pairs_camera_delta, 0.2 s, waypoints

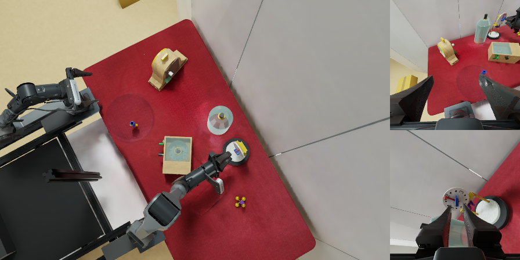R 138 110 1246, 84 -49 24, 15 62 77, 23. L -396 -163 1174, 77 -19 61, 26 97 -2, 100. Camera 1397, 0 -16 -99

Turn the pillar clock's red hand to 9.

R: position x=+0 y=-7 z=-31 rotation rx=-13.9 ry=+10.6 rz=-6.0 grip=+1 | L: position x=+0 y=+0 z=+0
